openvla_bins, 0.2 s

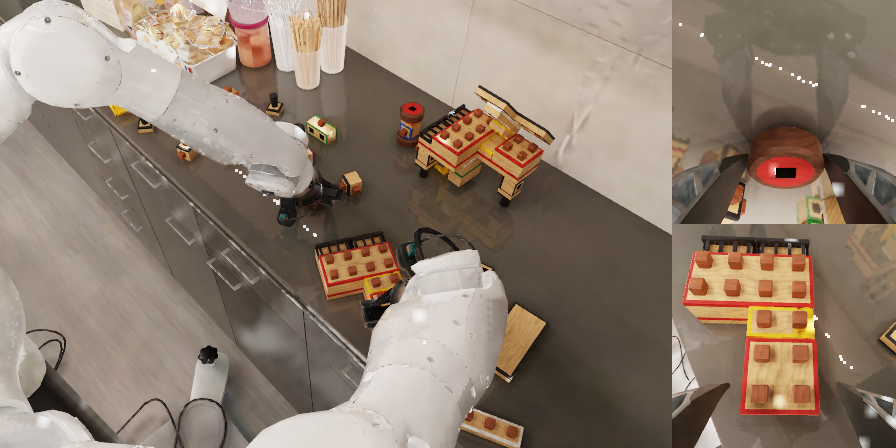R 98 125 833, -12 16 98, 97 -20 15, 74. L -45 -52 1060, 17 18 97, -94 -25 21, 51. Camera 807, 0 -63 -78

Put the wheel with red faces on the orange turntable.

128 128 128 128 128 128 251 128 129 128 127 128 128 34
